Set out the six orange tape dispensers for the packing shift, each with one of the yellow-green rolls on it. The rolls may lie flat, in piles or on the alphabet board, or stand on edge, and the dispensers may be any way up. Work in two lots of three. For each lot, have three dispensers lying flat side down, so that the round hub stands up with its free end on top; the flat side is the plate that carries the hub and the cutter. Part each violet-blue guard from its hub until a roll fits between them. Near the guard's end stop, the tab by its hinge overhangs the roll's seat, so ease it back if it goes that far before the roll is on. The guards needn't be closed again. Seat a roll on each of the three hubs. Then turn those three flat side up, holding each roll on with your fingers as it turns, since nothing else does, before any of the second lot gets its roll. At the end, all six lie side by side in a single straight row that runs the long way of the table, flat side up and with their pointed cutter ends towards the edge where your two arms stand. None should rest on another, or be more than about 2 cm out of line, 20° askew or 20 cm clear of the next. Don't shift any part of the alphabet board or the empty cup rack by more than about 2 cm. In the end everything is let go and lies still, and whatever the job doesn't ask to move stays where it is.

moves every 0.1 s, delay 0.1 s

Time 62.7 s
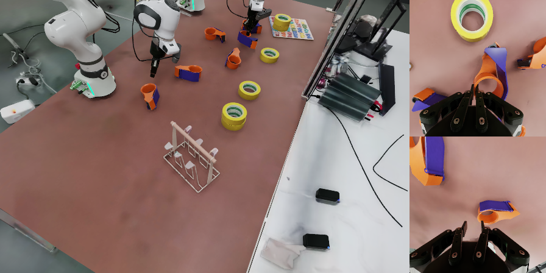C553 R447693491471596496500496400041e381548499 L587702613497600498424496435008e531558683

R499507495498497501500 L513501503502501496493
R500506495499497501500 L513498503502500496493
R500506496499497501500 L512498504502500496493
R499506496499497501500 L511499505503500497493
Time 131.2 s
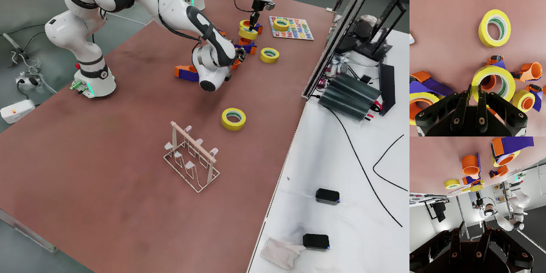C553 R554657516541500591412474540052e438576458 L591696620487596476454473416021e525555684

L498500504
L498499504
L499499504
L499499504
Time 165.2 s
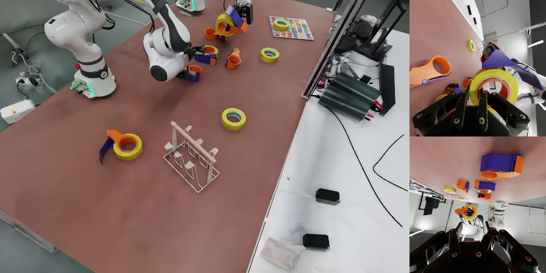C553 R505657508539521590408517536064e406552472 L544672562462525411473405485028e530560680

R534501563513501487500 L478475439480502510490
R531504554509501491500 L484477455484502508490
R523505540505501496500 L492479472489502506490
R516504529 L497478484492502504490
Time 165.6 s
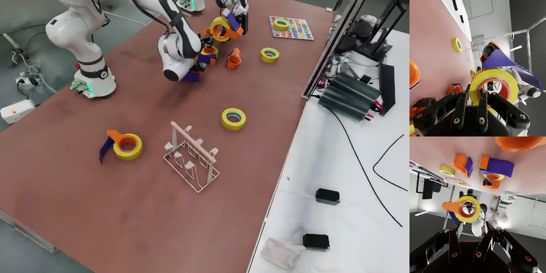C553 R515656529541501591412525539064e419558470 L536671546460507409481402501028e535569671

R508505516 L498478491494502503490
R504506507 L498477493495502502490
R501507502 L497478494495502502490
R500508501497501501500 L497478495495502502490
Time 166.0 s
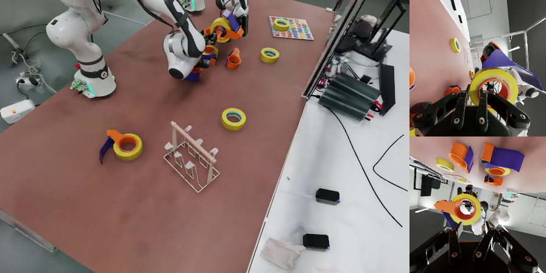C553 R518655534541497591412526540064e422560471 L537670544460505408482402502028e536570670

R499509501497501502500 L496479495495502502490
R499509501498501502500 L496479495495502503490
R498509502498501502500 L496479495495502503490
R498509502498501502500 L496479495495502503490
R498509502498501502500 L496479495495502502490
R498509502498501502500 L496479495495502502490
R498509502498501502500 L497482496496502502490
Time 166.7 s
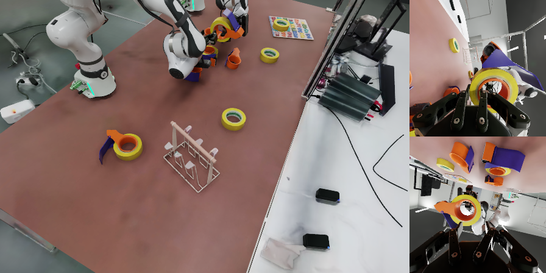C553 R518654534541498591412526540064e422560471 L537669543460503408483402504028e536570670

R498509502 L497485497497502502490
R498507502 L497486498497502502490
R497504501 L497486498498502502490
R498503500 L497486498498502502490
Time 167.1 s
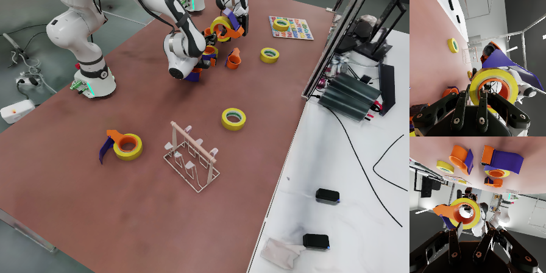C553 R519656535541499591412526540064e423560471 L537669543460503408483402505028e536570670

R498502499 L497486498498502502490
R498502499 L497486498498502502490
R498502499 L497486498498502502490
R498502499 L497488498
R498502499 L497491500
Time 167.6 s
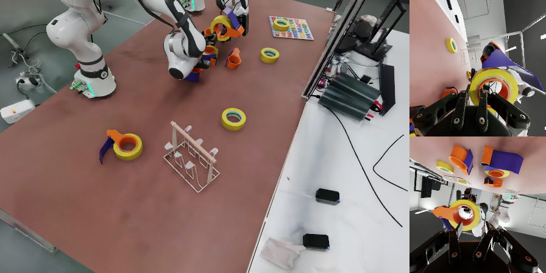C553 R519656535541499591412526540064e423560471 L536667543460501409483402507028e536570670

R498501499 L498494501
R497501499 L497496501
R497501500 L498496502
R498500500 L498496502
L498496502
L498496502
R503501509 L498496502
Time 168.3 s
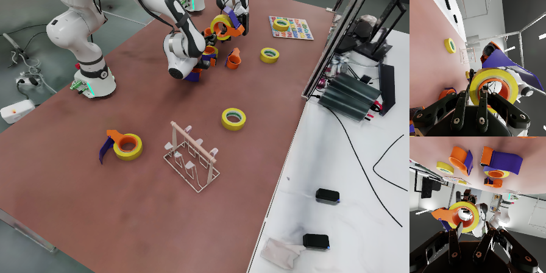C553 R518657535541500591412525540064e423560471 L536666542459500409483402507028e536570670

R507501518500501498500 L498497502
R511502527 L497498502
R514503532500500497500 L497500502
R514502528 L497501503
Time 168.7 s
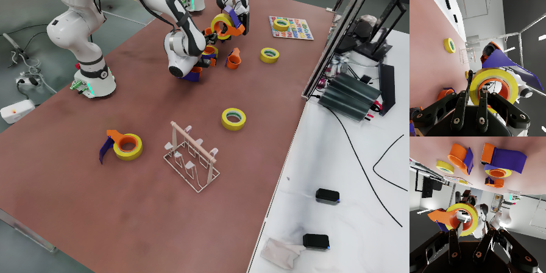C553 R520657539543499590413526542064e424560473 L537665542459500409485401507028e536570670

R514501522 L497502503
R514500515 L497502503
R513499512 L497502503
R513499512 L497502503
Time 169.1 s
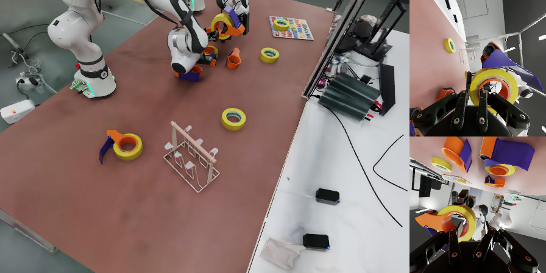C553 R522658546542499591413527541064e426562474 L537665542459500409485401507028e536570670

R512498513 L497502503
R510498510 L497502503
R508499507 L497502503
R507499504501499499460 L497501502
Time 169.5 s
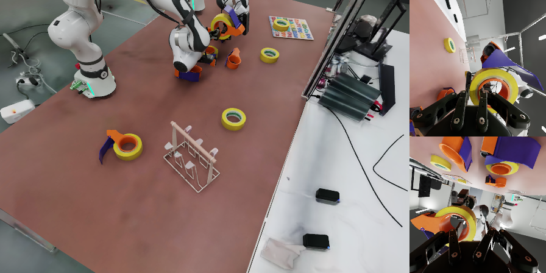C553 R523658549542499591413527541064e427562475 L536665542459500409485401507028e536570670

R506499502501499500460 L498501502
R506498502501499499460
R506498502500499499460
R504498502500499499471 L501498499
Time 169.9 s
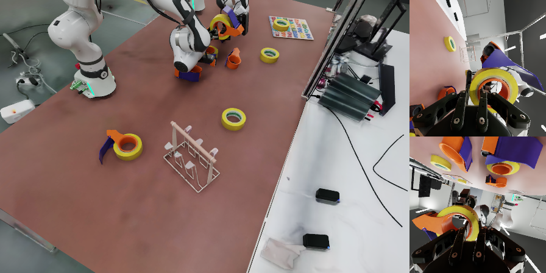C553 R524658549543499590413527541028e428563475 L536666543458501409485401506028e536570670

R504499502500499500472 L501498499
R504499502500499500472 L501498499
R504499502 L501498499
R504499502 L501498499
R504499502 L501498499
R504499502 L501498499
R504499502 L501498499
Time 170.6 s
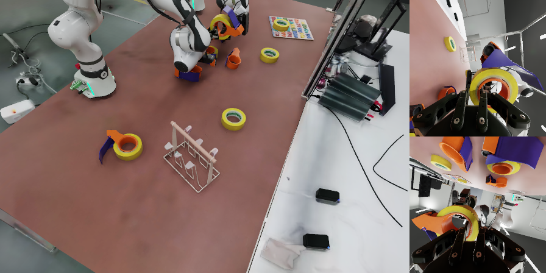C553 R524658549543499590413528541028e428563475 L536666543458501409485401506028e536570670

R503500502
R501500502 L498499499
L497500499
L497500498
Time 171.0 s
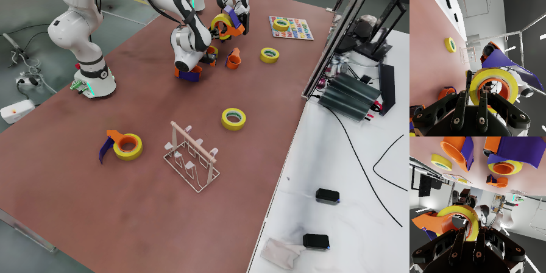C553 R525657549543499590413528541028e428563475 L537665543459501409484401506028e536570671

L497499498
L497499498
L497499498
L497499498499500500533
L497499498499500500534
L497499498499500500533
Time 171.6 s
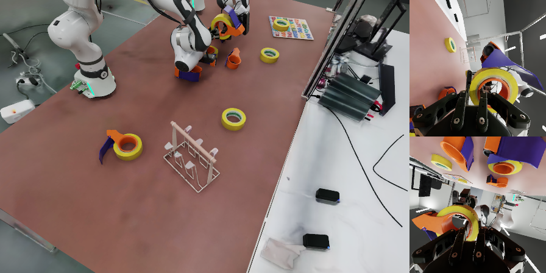C553 R525658549543499590413528541028e428563475 L537665543458500409484401507033e536570671

R499498501 L498502499500500500523
R499496499 L500506500501499500510
R499494498 L501509501
R499494498 L501509501
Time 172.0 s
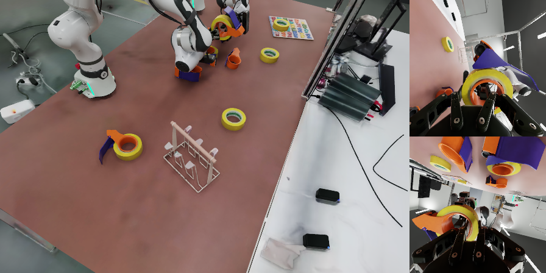C553 R525659550543499591413527541027e429564474 L536663542458499409484402508061e535569671

R498495498 L502509501
R498495498 L502509501
R498495498 L502509501
R498495498 L502509501
R498495497 L502509501
R498496497 L506509508
R498496497 L509507513
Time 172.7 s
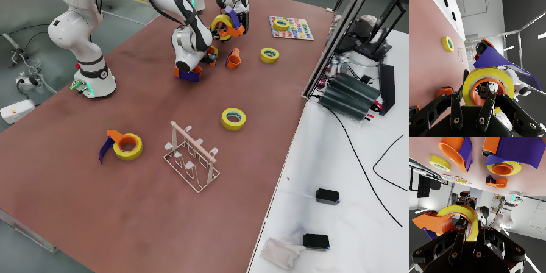C553 R526659550542499591413527541027e429564474 L535663543458499409485401508061e535569671

R495496491 L517505528
R492496485 L523502541
R490496480 L521499542500500498500
R487496476500500498490 L515497538500502497500
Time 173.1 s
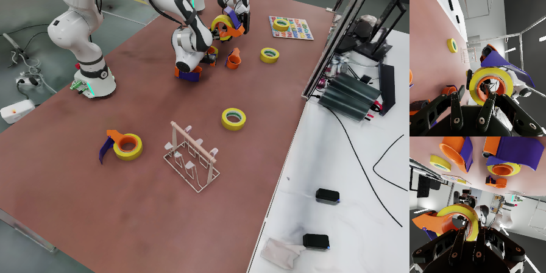C553 R525659549542499591413528540027e429564474 L540666549460501408486401505061e536568673

R482500471492500493490 L506499521504503491500
R477503467485499488490 L499502507508503486500
R467508453472496477490 L496509495516504478500
R460511440461494470490 L494513488521506471500
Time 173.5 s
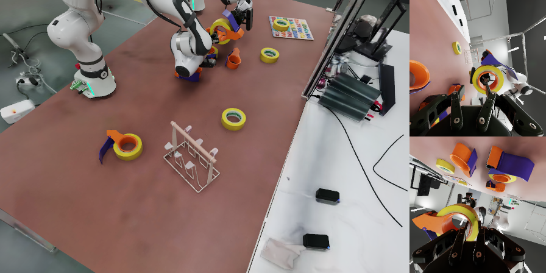C553 R523662541540504592414536536027e427563472 L544668555461508408479402500061e535565676

R453512427453489464490 L495514482525508468500
R450511421449486461490 L498514478527509467500
R448510420449479460490 L502515480527510468500
R447510422450475460490 L504518482527511468500
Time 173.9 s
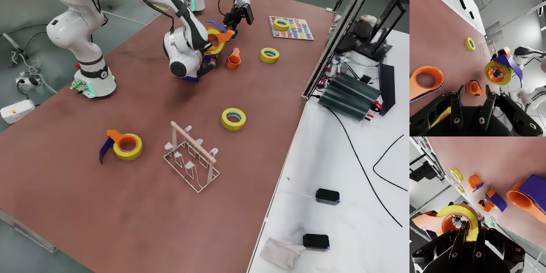C553 R513670519533534588431572498027e417556472 L541673551462545419449417478061e525560675

R447512424452469462490 L503521497527513470500
R448514425454465465490 L501523509528513471500
R448516426457459469490 L497524527528514473500
R449516426458456471490 L493522540529515473500
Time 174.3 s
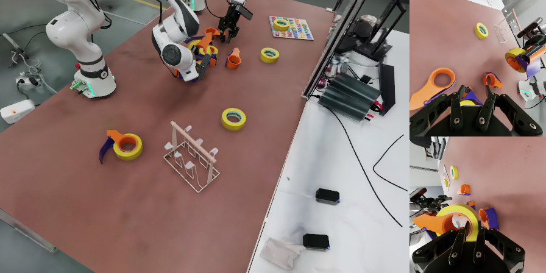C553 R500676493524566572471575441027e404551475 L540679551472577443423446466061e517560672

R450516426461452475490 L489520552530517475500
R450516426463449478490 L486518559531518476500
R450516426465446483490 L485515558530517480500
R450516426467444487490 L488513554528516483500
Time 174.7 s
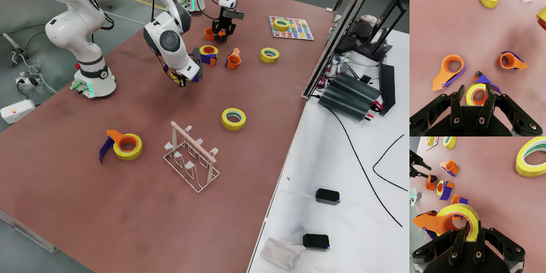C553 R487684468510588547526543414027e399549476 L535686564487596474407479470061e509558672

R450516427470442492490 L494517541521512488500
R451516429472441496490 L499521530516509491500
R456515438477447500490 L504523519510505494500
R461515448482453502490 L507524511506503496500
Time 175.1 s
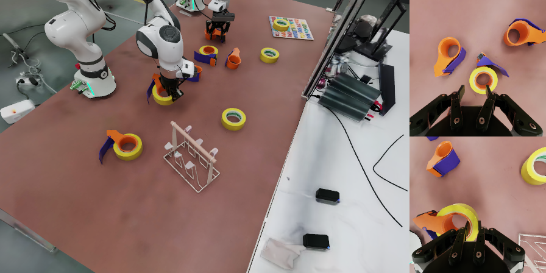C553 R475691444496599517576514436027e397549475 L531690575496600495402495479061e505557672

R471521467489467502490 L509519506504502496500
R479529481494478502490 L509514502503502496500
R487530493497488501490 L509509500502501496500
R491529499499493501490 L509506498501501497500
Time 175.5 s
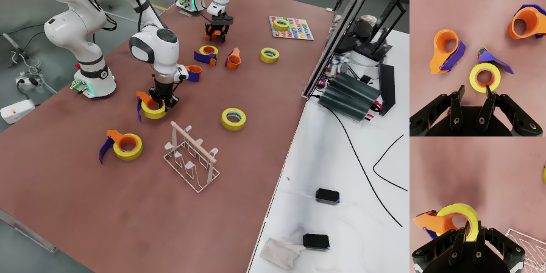C553 R467696432491600501592509463027e398549473 L530695578497600498402496479061e505558671

R493520501500496500490 L509505498501501497500
R494511500 L509505498501501497500
R494504499 L508505498501501497500
R494500499 L508505498501501497500
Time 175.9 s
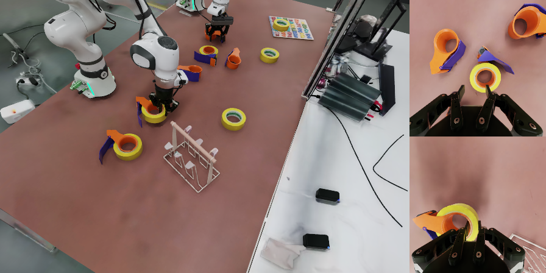C553 R467702432490600500594509466027e402551470 L531695578497600498402496479061e505558670

R494500499 L508505498501501497500
R494500499 L508505498501501497500
R494500499 L508505498501501497500
R493500499 L507504498501501497500
R493500499 L505504497
R494500499 L503502496
